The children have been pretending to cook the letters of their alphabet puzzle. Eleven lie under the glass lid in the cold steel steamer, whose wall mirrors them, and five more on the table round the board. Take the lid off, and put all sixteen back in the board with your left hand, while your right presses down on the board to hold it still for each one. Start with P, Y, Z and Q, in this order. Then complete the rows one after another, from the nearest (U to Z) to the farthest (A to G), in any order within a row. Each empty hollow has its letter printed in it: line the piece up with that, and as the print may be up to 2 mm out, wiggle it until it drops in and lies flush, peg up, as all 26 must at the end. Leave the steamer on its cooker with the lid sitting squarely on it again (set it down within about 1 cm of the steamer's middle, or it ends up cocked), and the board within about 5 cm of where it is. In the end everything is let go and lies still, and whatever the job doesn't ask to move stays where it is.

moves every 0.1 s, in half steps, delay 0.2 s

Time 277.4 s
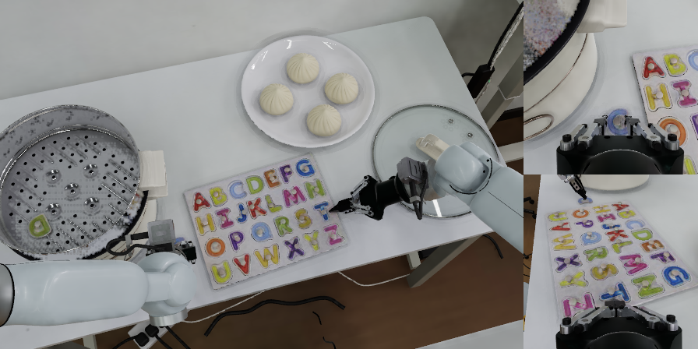C565 R533765348428569497496499600000e625671279 L452764329490588546598501519025e404630272

R503506497 L502506499499498498476e510492509
R503506497 L499500504500500500485
R503506497 L499498504502500501493
R503506497 L501500502500500500493
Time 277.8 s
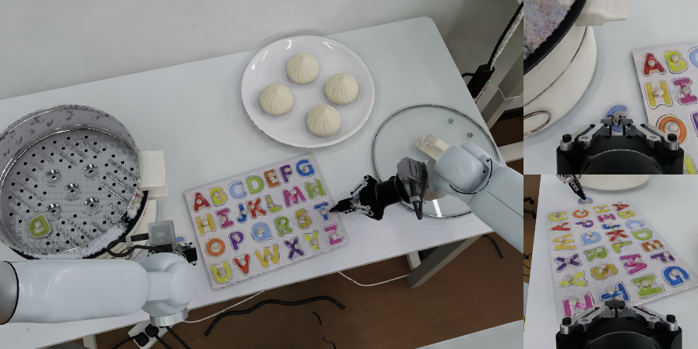C565 R533765348428569497496499600000e625671279 L453765328491589545598500519008e405630273

R503506497 L502500501500500500493
R503506497 L502488501
R503506497 L500474500
R503506497 L513450514499498502493
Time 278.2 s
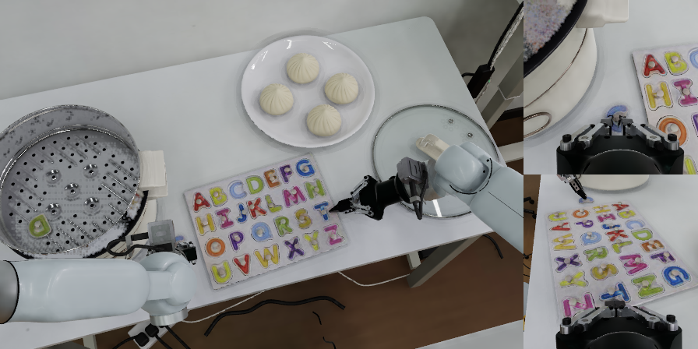C565 R533765348428569497496499600000e625671279 L453765329491589545598500519008e405629274

R503506497 L526432528
R503506497 L563450565498498501493
R503506497 L580480586497496503493
R503506497 L592496602497496503493
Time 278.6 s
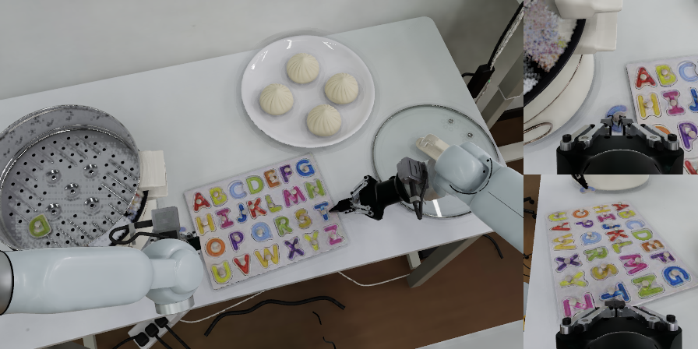C565 R533765348428569497496499600000e625671279 L456756332489589544598502521008e408625275

R503506497 L586502596495494505493
R503506497 L582502595496494505493e577564538
R503506497 L578506592499494504493e574574526
R503506497 L551530557498494499493
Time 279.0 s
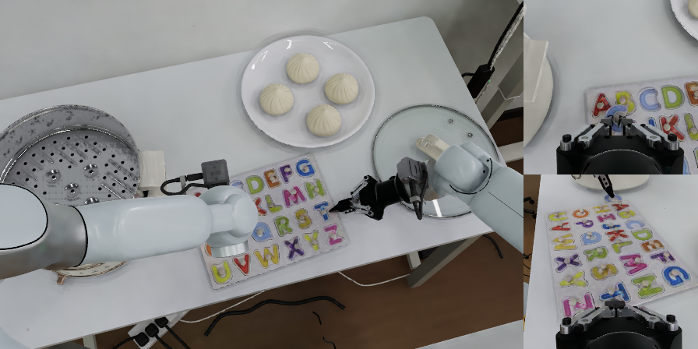C565 R533765348428569497496499600000e625671279 L474754350484590540597507523008e424629286

R503506497 L527544530
R503506497 L502540509
R503506497 L502528501e505534495
R503506497 L500514500e499524496
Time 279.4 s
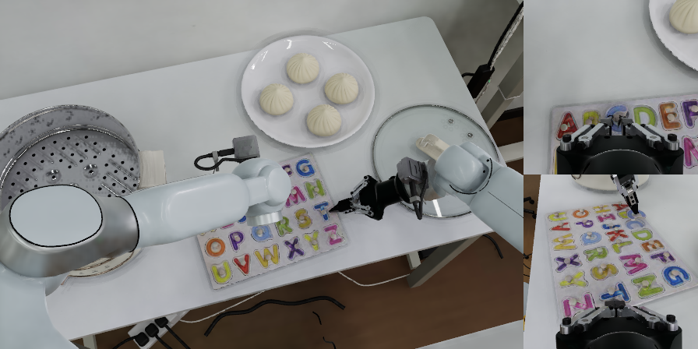C565 R533765348428569497496499600000e625671279 L483759361483591539596507526008e434640289

R503506497 L499508496
R503506497
R503506497
R503506497
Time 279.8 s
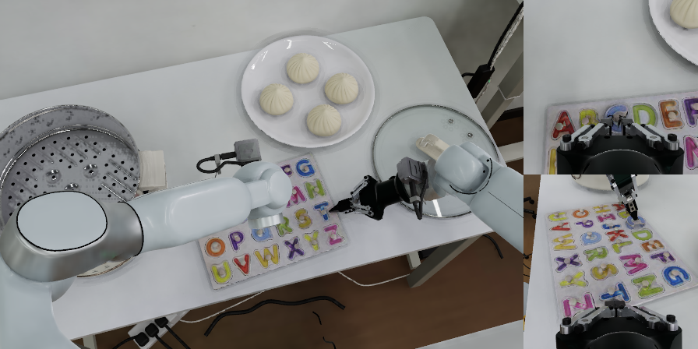C565 R533765348428569497496499600000e625671279 L483762361483591539596507525008e435643289

R503506497
R503506497
R503506497
R503506497
R503506497
R503506497
R503506497
R503506497
R503506497 L501502498
R503506497 L501502496500498500493
R503506497 L501504496
R503506497 L503506497499498498493
R503506497 L503506497
R503506497 L502504501
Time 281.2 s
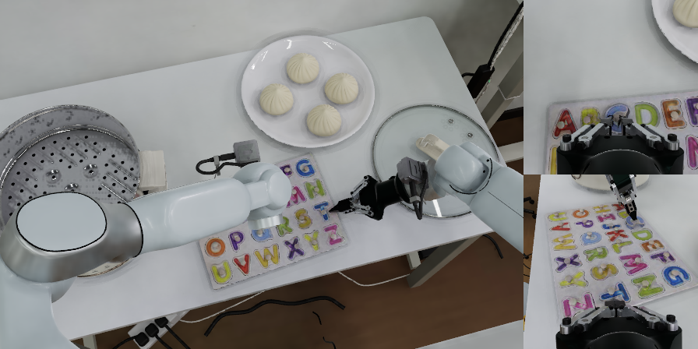C565 R533765348428569497496499600000e625671279 L483763360482591538596508526008e435643289

R503506497 L502504501
R503506497
R503506497 L502504501
R503506497
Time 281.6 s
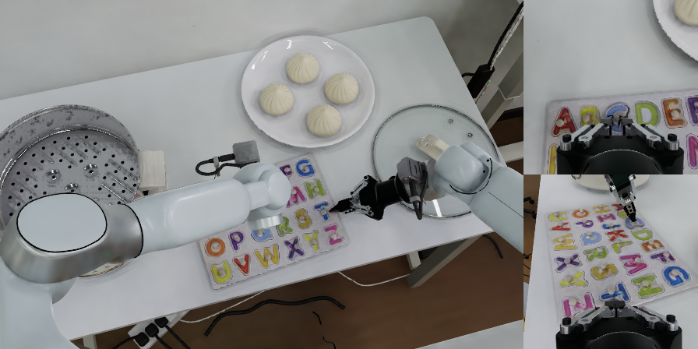C565 R533765348428569497496499600000e625671279 L483763360483591538596507527008e435644288

R503506497
R503506497 L504502501
R503506497 L503502503
R503506497 L503502503
R503506497 L502502501
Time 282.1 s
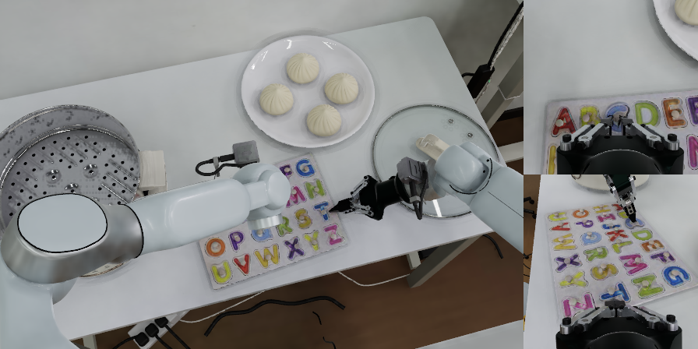C565 R533765348428569497496499600000e625671279 L483764360483591538596507527008e435644288

R503506497 L504502499
R503506497 L502502501502500499493
R503506497 L498504501
R503506497 L500502500505500497493
R503506497 L502502499505500497493
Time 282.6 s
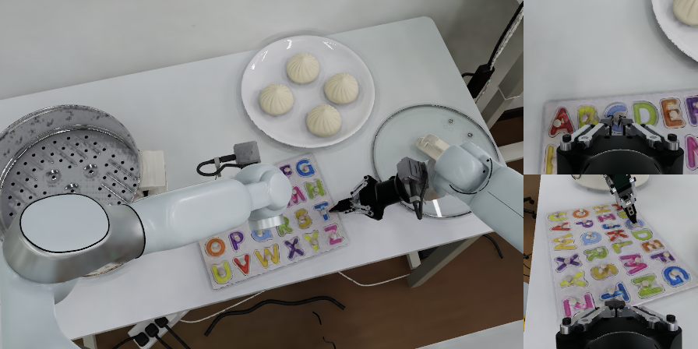C565 R533765348428569497496499600000e625671279 L483764360483591538596506527008e435645288

R503506497 L501502498505500497493
R503506497 L500502500505500495493
R503506497
R503506497
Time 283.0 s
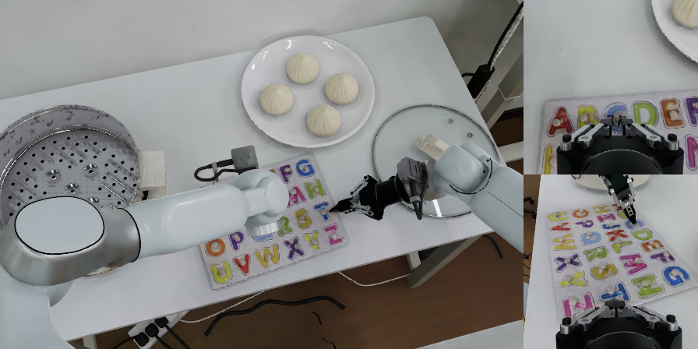C565 R533765348428569497496499600000e625671279 L483764360484590541596504527008e434645288

R503506497
R503506497
R503506497
R503506497
R503506497
R503506497
R503506497
R503506497
R503506497
R503506497
R503506497
R503506497 L500500500500500500518
R503506497 L500500500500500500518
R503506497 L498500499500500500515
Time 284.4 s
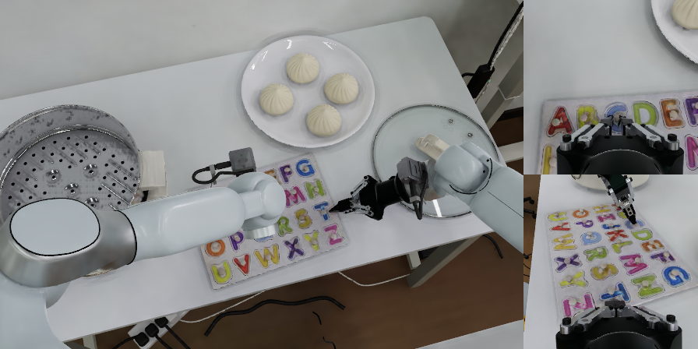C565 R533765348428569497496499600000e625671279 L483765360486589543596502527009e432645287

R503506497
R503506497
R503506497
R503506497
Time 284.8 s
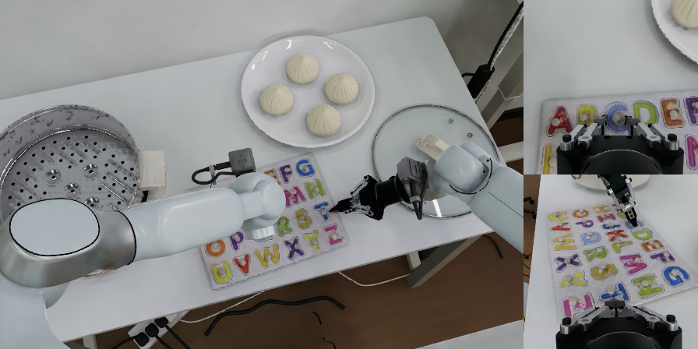C565 R533765348428569497496499600000e625671279 L483765360486589542596502527025e432645287

R503506497 L499484502
R503506497 L499472502
R503506497 L498434501502508501500
R503506497 L494406500506518502500
R503506497 L472384495508528502500
R503506497 L455382483508536502500
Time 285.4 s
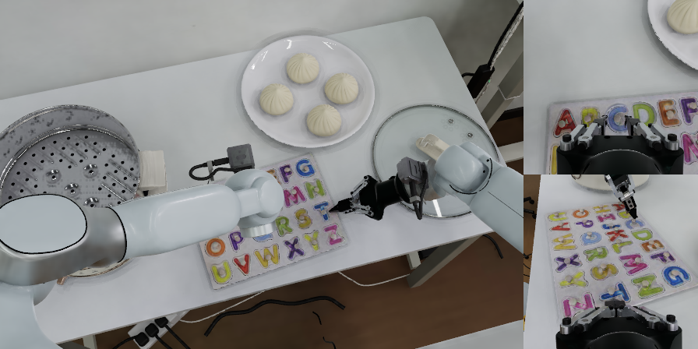C565 R533765348428569497496499600000e625671279 L482757360487589544597502523025e428639286

R503506497 L439382479505542505500
R503506497 L441384473500544506500
R503506497 L436384476496544507500
R503506497 L432386477493544509500
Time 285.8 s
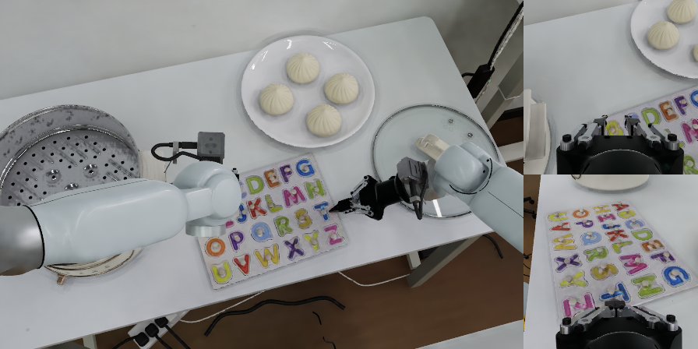C565 R533765348428569497496499600000e625671279 L474737357496587549600504501025e413622280

R503506497 L420394476487542509500
R503506497 L408404471482540512500
R503506497 L401426475480532513500e500404446
R503506497 L401444477478524513500e549374474
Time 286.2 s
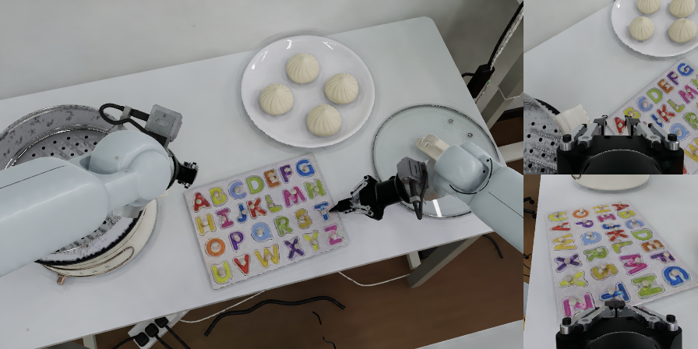C565 R533765348428569497496499600000e625671279 L459714349508592540593508463025e400601263

R503506497 L385464473474520518500
R503506497 L369474470471518521500
R503506497 L365486463465512522500e590434529
R503506497 L363490464465506522500e586460540
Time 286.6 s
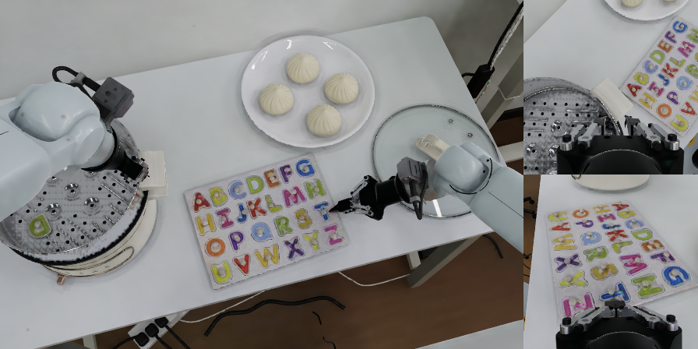C565 R533765348428569497496499600000e625671279 L440705342506598520583506444025e407581258

R503506497 L360490466467498522500
R503506497 L363494464468492520500
R503506497 L371508463470488519500e544526551
R503506497 L373518463472486517500e535542555
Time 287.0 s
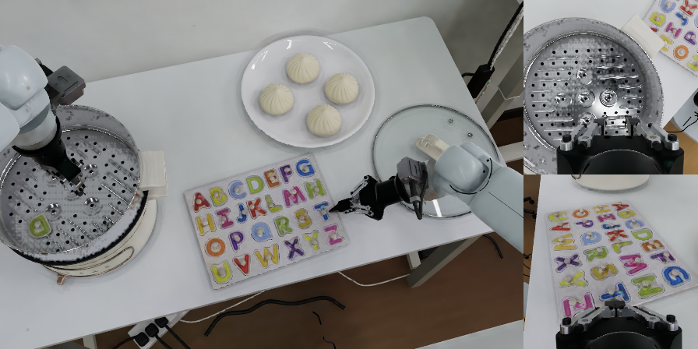C565 R533765348428569497496499600000e625671279 L418704334495600497579502439025e420574264

R503506497 L408558473477486516500
R503506497 L444594487482484514500
R503506497 L484596491488490507500
R503506497 L490572497492494506500
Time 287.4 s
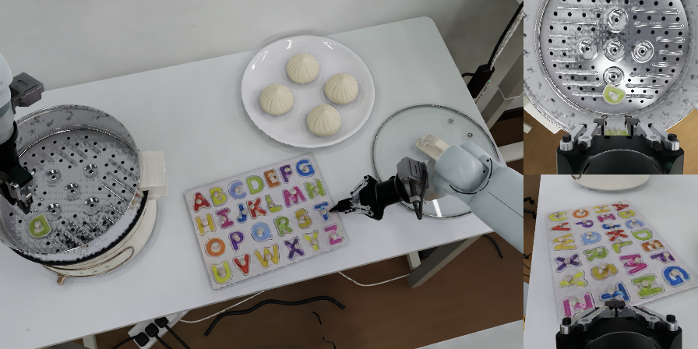C565 R533765348428569497496499600000e625671279 L394711326485596475585500448025e427584275

R503506497 L495540503e520540526
R503506497 L499526504
R503506497 L497510503
R503506497 L499504502
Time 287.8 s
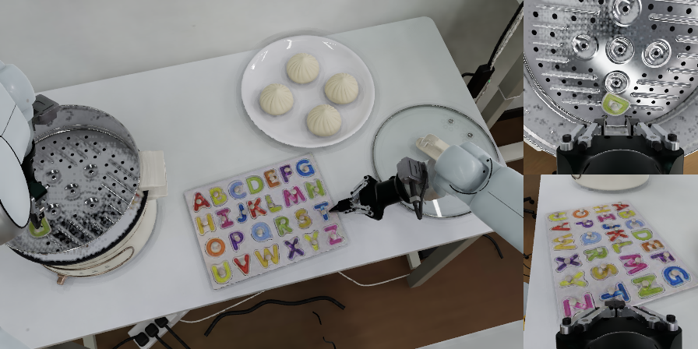C565 R533765348428569497496499600000e625671279 L393724325483594470587500451025e432596284

R503506497
R503506497
R503506497
R503506497
R503506497
R503506497
R503506497
R503506497
R503506497
R503506497
R503506497
R503506497 L501504502
R503506497 L503506503
R503506497 L503512503
R503506497 L505514504
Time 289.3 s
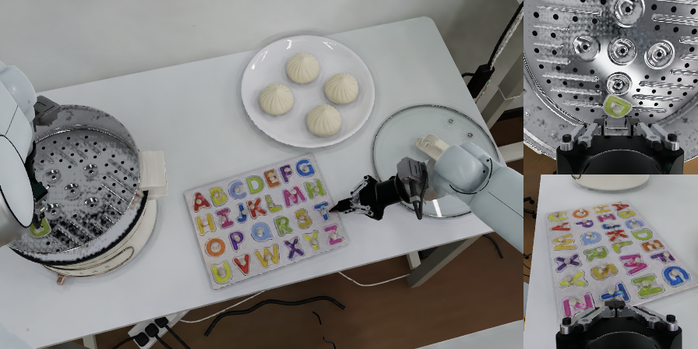C565 R533765348428569497496499600000e625671279 L392725326483594470587500451025e432597284

R503506497 L505516504
R503506497 L505516504e514514510
R503506497 L501514502e514514510
R503506497 L498512499
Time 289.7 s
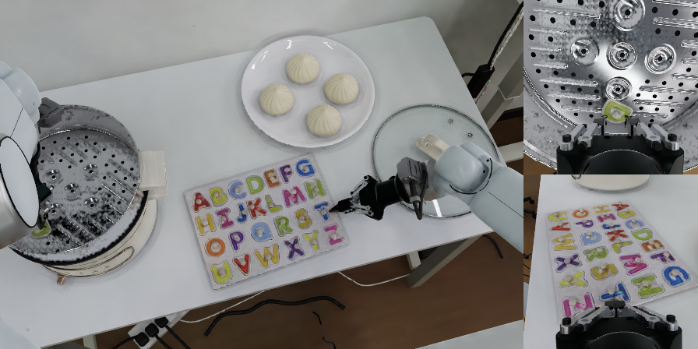C565 R533765348428569497496499600000e625671279 L393728327483594470587500451025e432599285

R503506497 L498508499
R503506497 L499506502
R503506497 L499504502500500500475
R503506497 L500502500500500500475
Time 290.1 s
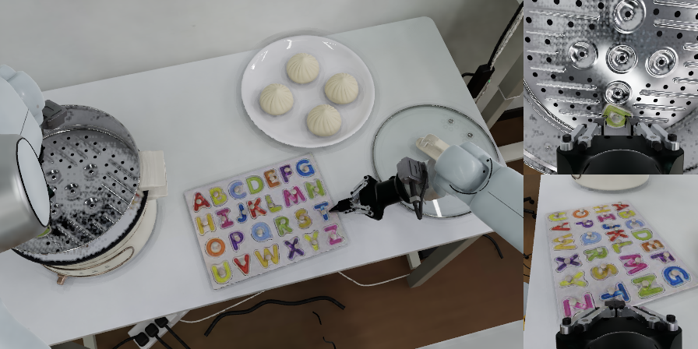C565 R533765348428569497496499600000e625671279 L393730327483594470587500451025e434601286

R503506497 L501502498500500500485
R503506497 L500500500500500500493
R503506497 L500500500500500500493
R503506497 L500500500500500500493
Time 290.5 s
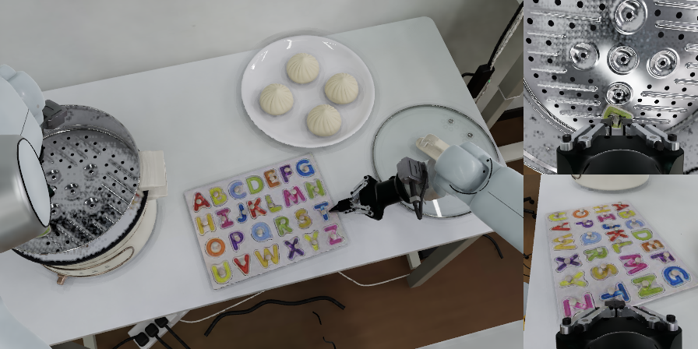C565 R533765348428569497496499600000e625671279 L393730327483594470587500451008e434601286

R503506497 L501486498
R503506497 L500472500
R503506497 L499432502500516506493
R503506497 L497402503501534513493
R503506497 L504384507502550515493
R503506497 L507384504502556515493
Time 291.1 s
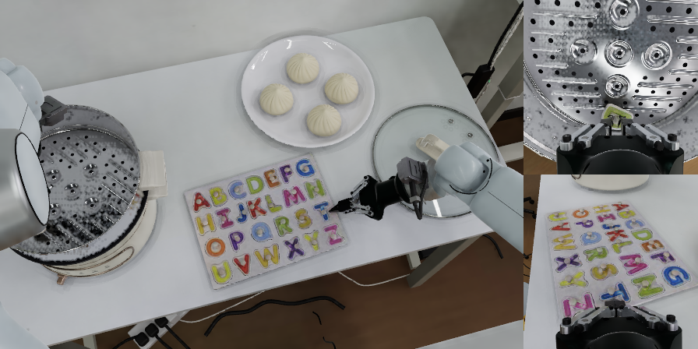C565 R533765348428569497496499600000e625671279 L393722327478593471583503444008e437594284

R503506497 L541420509503558513493e521406446
R503506497 L573454522503558511493e505430452
R503506497 L597488525502560507493
R503506497 L590496527504560507493
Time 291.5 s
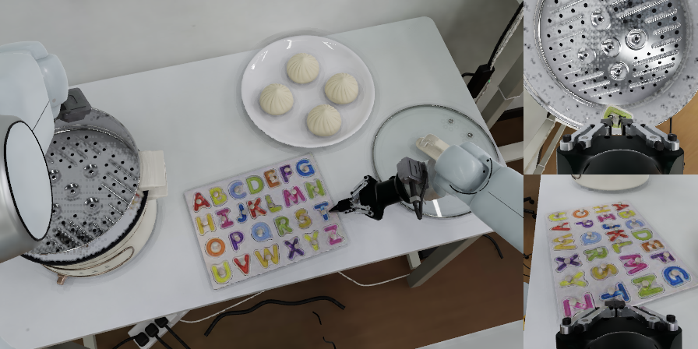C565 R533765348428569497496499600000e625671279 L396703330458590487553512416008e445575276

R503506497 L585500521504562507493e497472474
R503506497 L585500521503562505493e486476475
R503506497 L583500521503560503493
R503506497 L580500524503560503493
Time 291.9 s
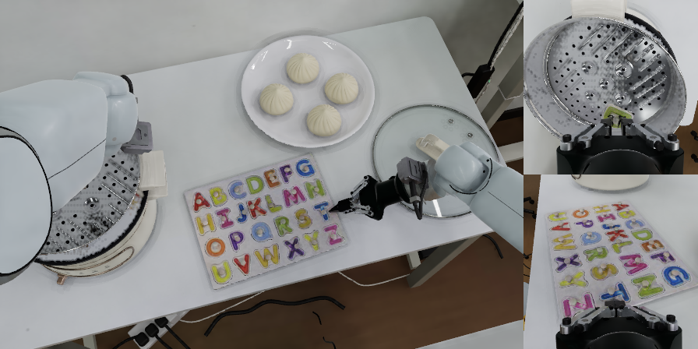C565 R533765348428569497496499600000e625671279 L413702337451587510511517402008e446568271

R503506497 L575500521503562503493e470490479
R503506497 L573498520501562502493e450496480
R503506497 L576502519501560498493
R503506497 L579502522502560499493
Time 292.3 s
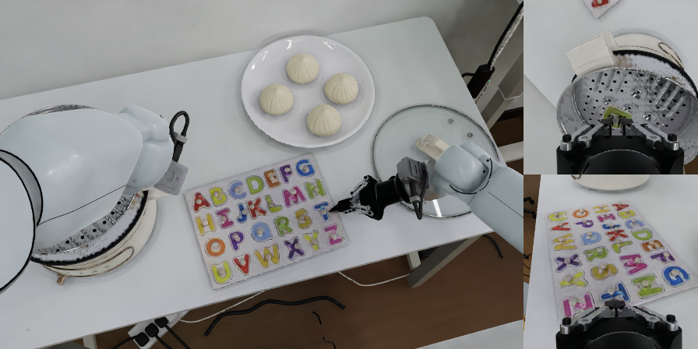C565 R533765348428569497496499600000e625671279 L428702342458585533466519408008e444565267

R503506497 L570500523502560499493e460504487
R503506497 L568504523500560500493e444514491
R503506497 L571514521499558498493
R503506497 L577520521497560497493
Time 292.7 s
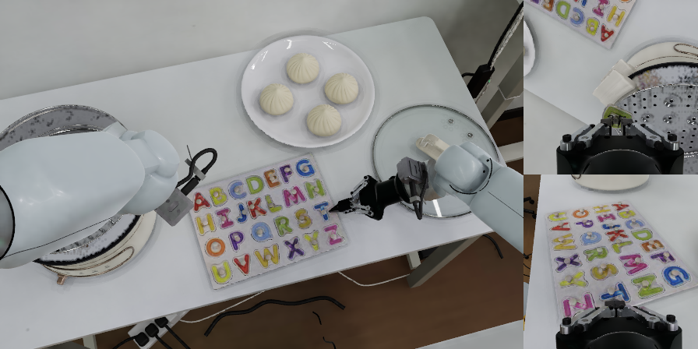C565 R533765348428569497496499600000e625671279 L443702348477584549429520432008e438565265

R503506497 L568526523496560499493e460536516
R503506497 L565532526498560501493e451550522
R503506497 L568544525496556501493
R503506497 L571550528493558502493
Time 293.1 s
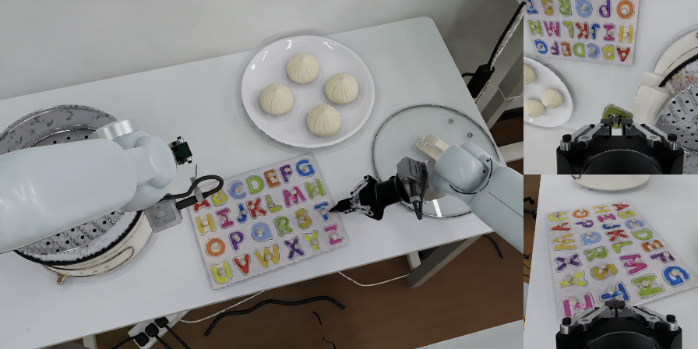C565 R533765348428569497496499600000e625671279 L459706353501586552407519470008e432570267

R503506497 L565562528492558506493e489574549
R503506497 L558572530493558509493e482590551
R503506497 L568584531492556508493
R503506497 L574590533491556510493
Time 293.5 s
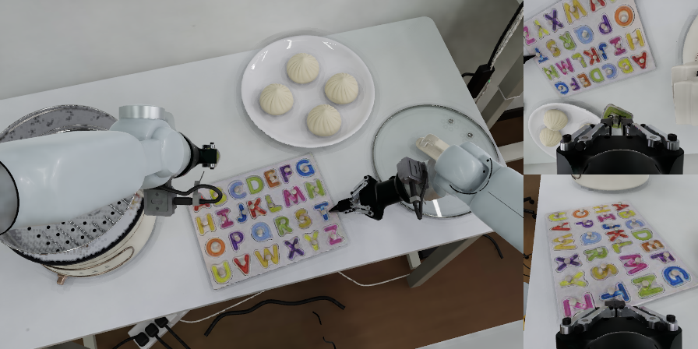C565 R533765348428569497496499600000e625671279 L473718357519589542402515512008e431582275

R503506497 L573598535492552514493e551608564
R503506497 L565606534493546519493e541628555
R503506497 L549612524494536515493
R503506497 L529618514496530514493
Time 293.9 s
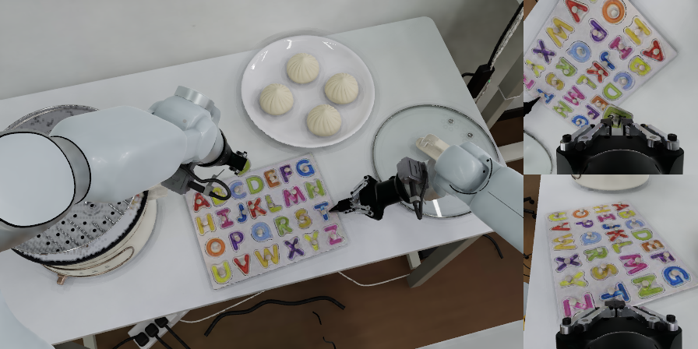C565 R533765348428569497496499600000e625671279 L487736362524593526414508550008e437602287

R503506497 L506600508497518512493e497624510
R503506497 L510576503496508505493
R503506497 L505542505
R503506497 L501526504
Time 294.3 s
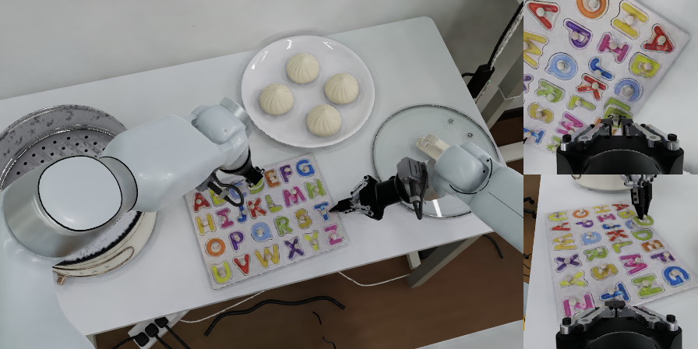C565 R533765348428569497496499600000e625671279 L492757364519596519425502566008e441626292

R503506497 L499510504
R503506497
R503506497
R503506497
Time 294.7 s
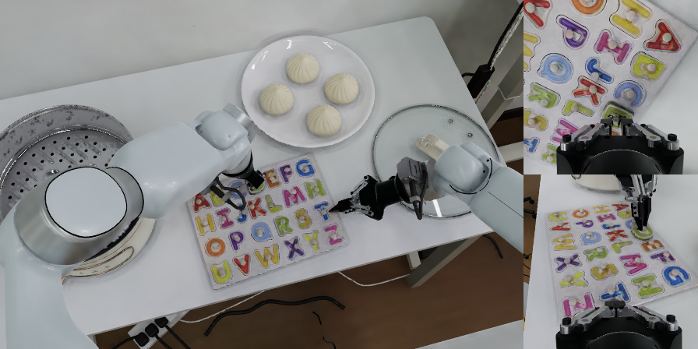C565 R533765348428569497496499600000e625671279 L492762364519596518425502566008e441633292

R503506497
R503506497
R503506497
R503506497
R503506497
R503506497
R503506497
R503506497
R503506497
R503506497 L498502499501498498493
R503506497 L499502498503496497493
R503506497 L499504498
R503506497 L504504495
R503506497 L504504499
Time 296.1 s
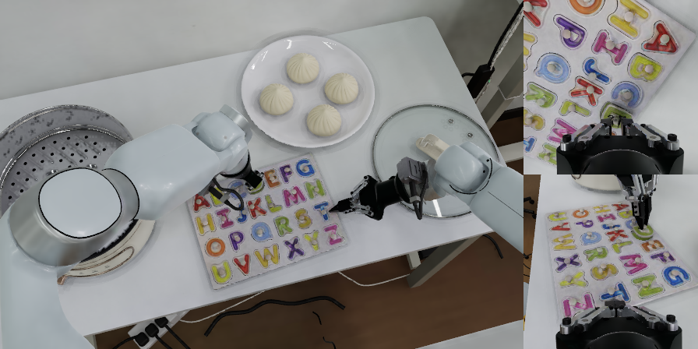C565 R533765348428569497496499600000e625671279 L491762365519596520424502565008e439633292

R503506497 L502502499
R503506497 L502502499
R503506497 L502502501
R503506497
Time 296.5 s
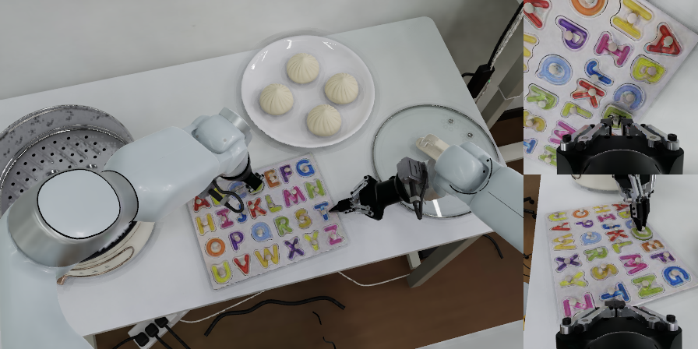C565 R533765348428569497496499600000e625671279 L492763364520596520424502565008e439634291

R503506497
R503506497 L501502504
R503506497 L501502504
R503506497 L504502501
R503506497 L504502499
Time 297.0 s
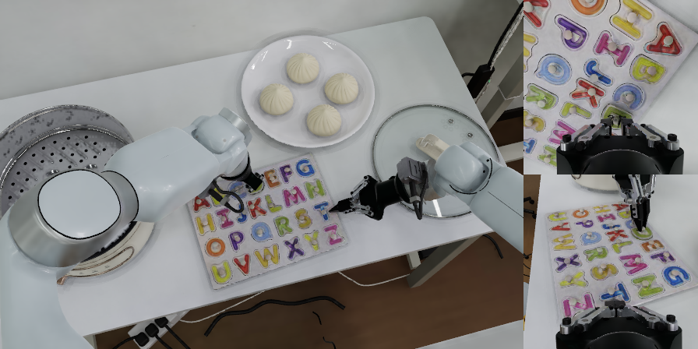C565 R533765348428569497496499600000e625671279 L492763364520596520424502565008e439634291

R503506497 L502502501502502499493
R503506497 L499502502505502497493
R503506497 L500502500505500497493
R503506497 L502502499505500497493
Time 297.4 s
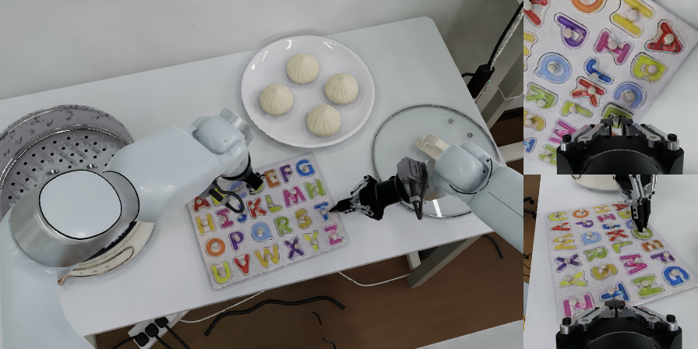C565 R533765348428569497496499600000e625671279 L492764365520596521424502565008e439634291

R503506497 L501502498505500495493
R503506497 L501502498505500495493
R503506497
R503506497
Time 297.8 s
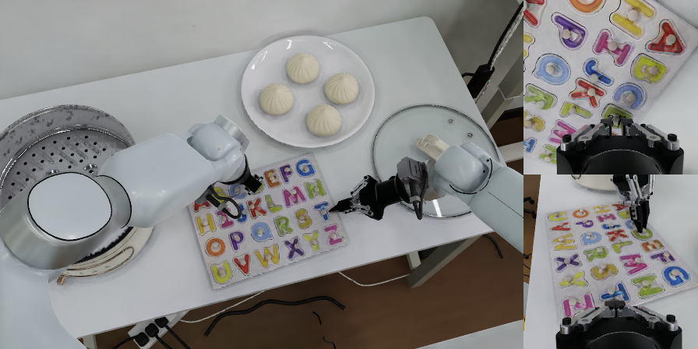C565 R533765348428569497496499600000e625671279 L492764365523594524424501565008e437634291

R503506497
R503506497
R503506497
R503506497
R503506497
R503506497
R503506497
R503506497
R503506497
R503506497
R503506497
R503506497 L500500500500500500518
R503506497 L500500500500500500518
R503506497 L500500500500500500515
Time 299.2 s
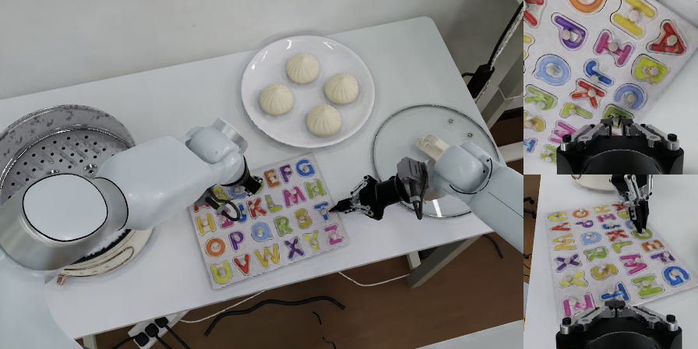C565 R533765348428569497496499600000e625671279 L492764364523594525424501565008e436634290

R503506497
R503506497
R503506497
R503506497
